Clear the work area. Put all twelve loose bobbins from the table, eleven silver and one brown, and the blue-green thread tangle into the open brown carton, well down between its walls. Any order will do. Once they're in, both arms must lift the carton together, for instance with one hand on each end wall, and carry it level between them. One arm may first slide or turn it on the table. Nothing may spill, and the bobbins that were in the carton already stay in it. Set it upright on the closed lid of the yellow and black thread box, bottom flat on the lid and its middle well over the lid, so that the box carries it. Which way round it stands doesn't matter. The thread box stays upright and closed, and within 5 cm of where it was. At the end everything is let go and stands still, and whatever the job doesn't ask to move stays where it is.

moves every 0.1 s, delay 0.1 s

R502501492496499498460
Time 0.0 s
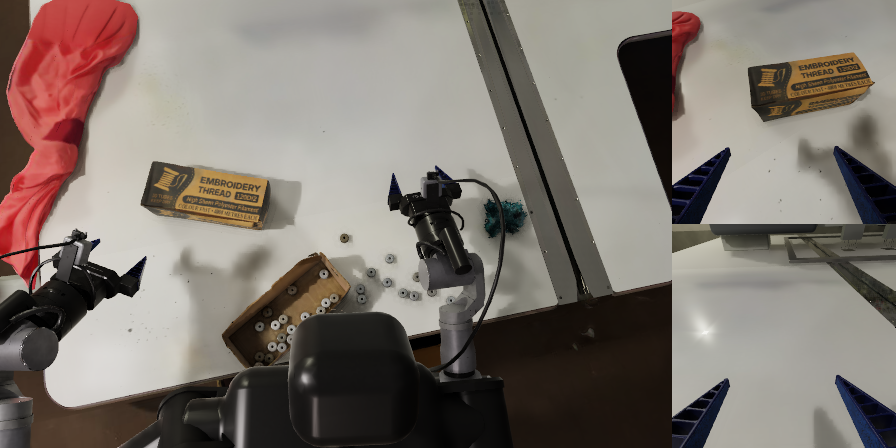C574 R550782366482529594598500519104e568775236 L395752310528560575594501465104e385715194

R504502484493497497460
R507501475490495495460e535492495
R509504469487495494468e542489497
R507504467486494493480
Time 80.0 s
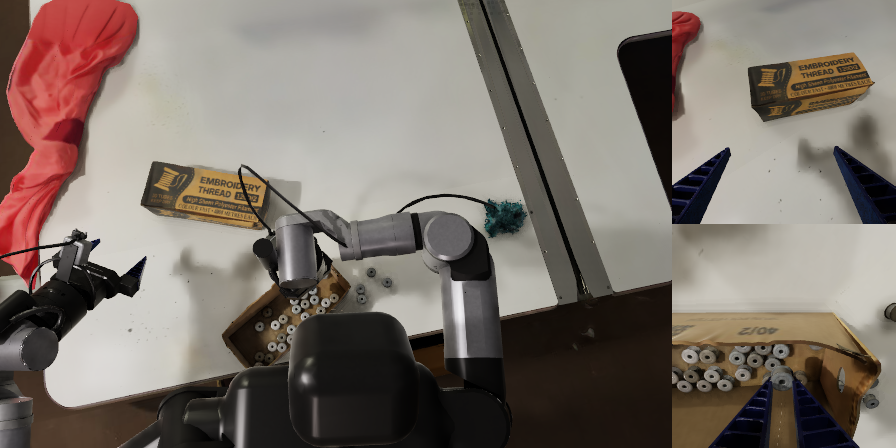C574 R489790297500600500574500567021e549707299 L395752310528560575594501465104e385715194

R500511500
R500512500
R501512499
R500508499
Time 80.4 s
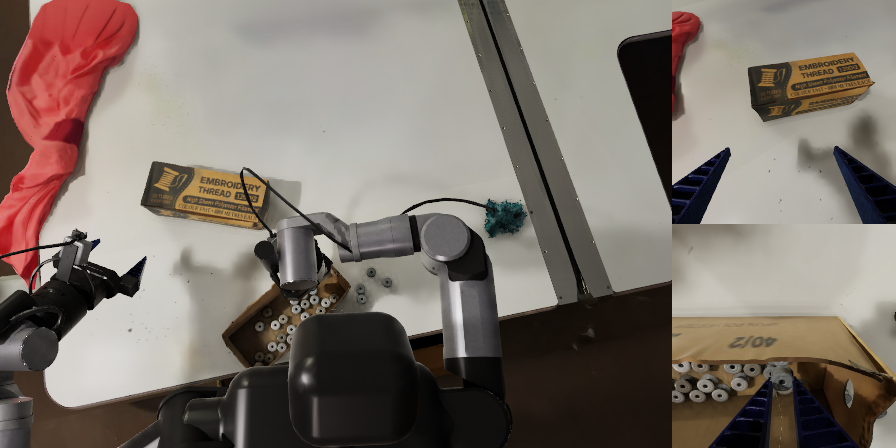C574 R489795296500600500575500567021e548710299 L395752310528560575594501465104e385715194

R500507500
R500508500
R501510499
R500507499
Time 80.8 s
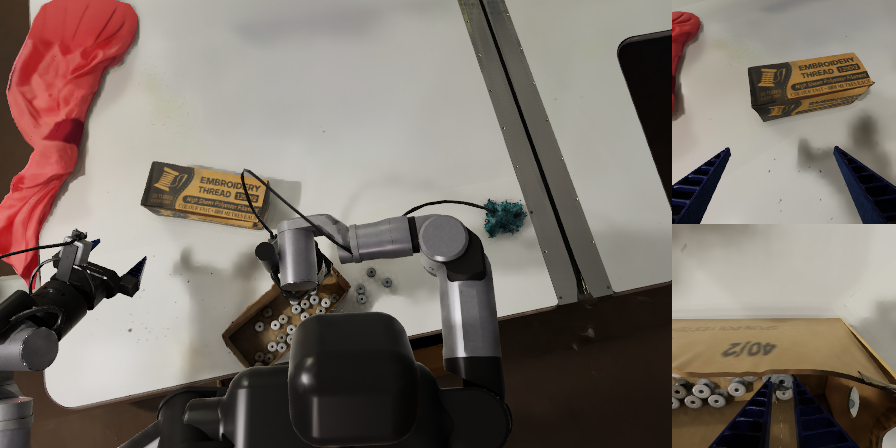C574 R489797297500600500575500567021e548711299 L395752310528560575594501465104e385715194

R500503499500500500514
R500500500500500500512
R500500500500500500508
hold
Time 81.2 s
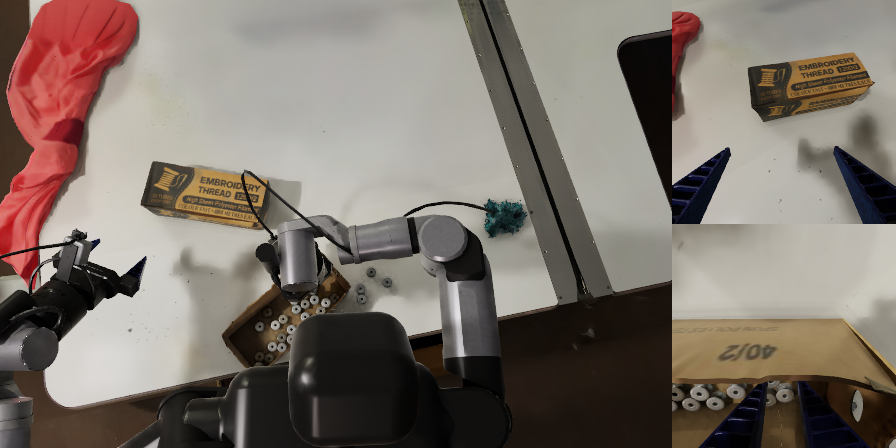C574 R489797296500600500575500567031e548711299 L395752310528560575594501465104e385715194

hold
hold
R500487500
R500474500
R503459502500500500507
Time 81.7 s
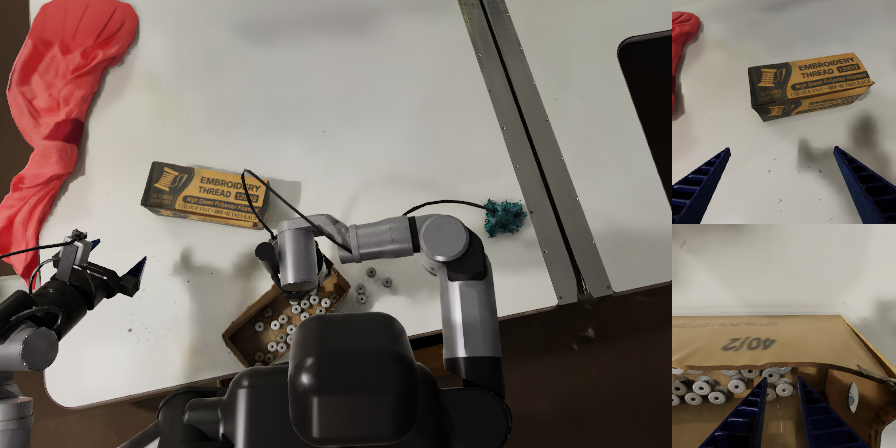C574 R489792296501600500575500566031e550708299 L395752310528560575594501465104e385715194

R509451502500500500507
R519464503
R528481502
R534494501
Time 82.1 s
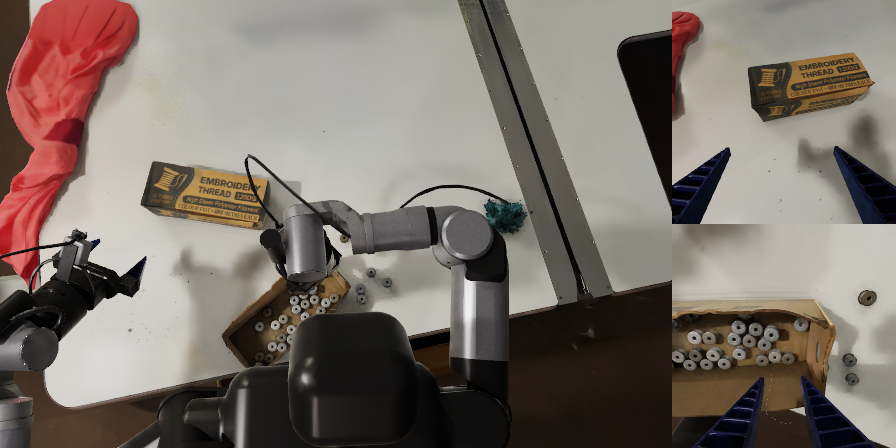C574 R497777298501600500575499566037e557701299 L395752310528560575594501465104e385715194

R534499501
R535502500
R535501500
R534504500
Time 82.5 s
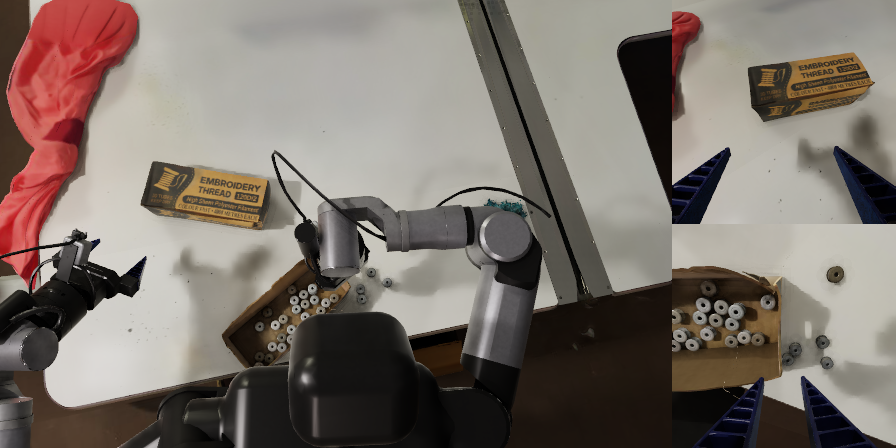C574 R512777299501600500575499566037e571700297 L395752310528560575594501465104e385715194

R533507501
R532513501
R531518500
R526522499
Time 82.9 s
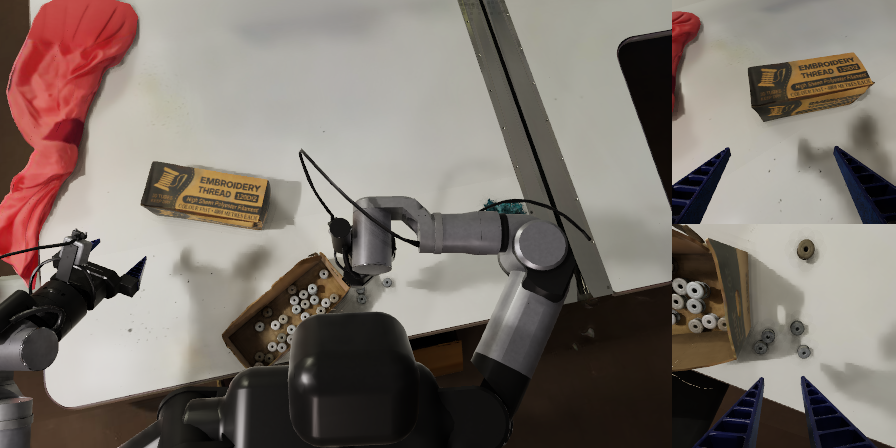C574 R525781301500600500575500566037e583701293 L395752310528560575594501465104e385715194

R522524499
R516525498
R512524498
R506515497
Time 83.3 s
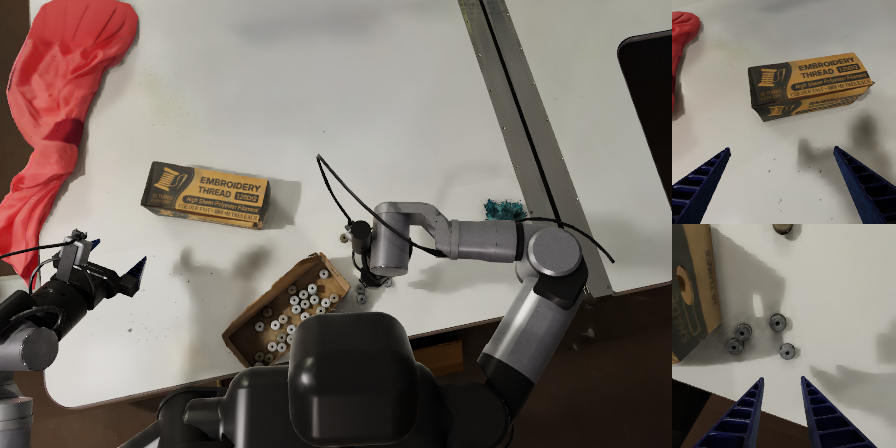C574 R532790301500600500575500566037e589704291 L395752310528560575594501465104e385715194

R505513498
R504514499
R505513498
R503511499e503511498
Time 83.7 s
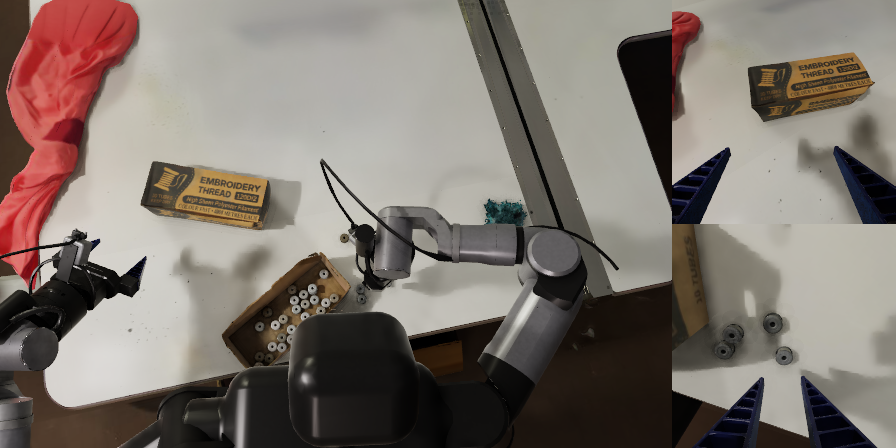C574 R533794301501600500575500567037e590707290 L395752310528560575594501465104e385715194

R503511500e502511498
R501510499
R501507500
R501507499
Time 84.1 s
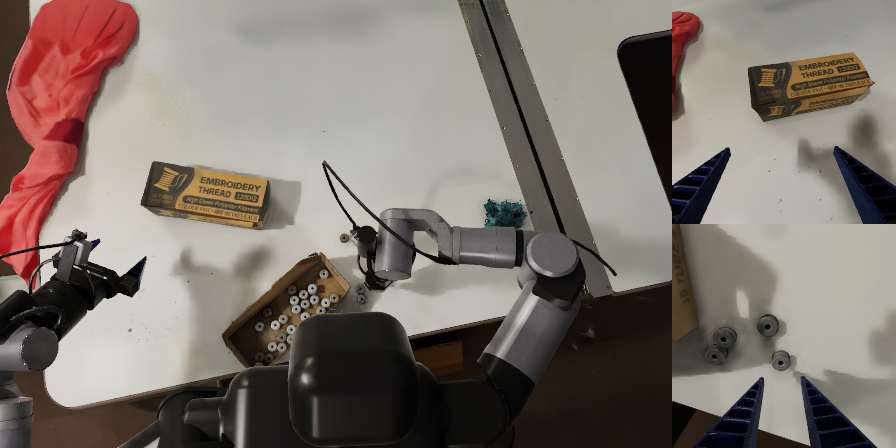C574 R534797301501600500575500566037e591710290 L395752310528560575594501465104e385715194

R501509499
R501510499
R501507498
R501504499
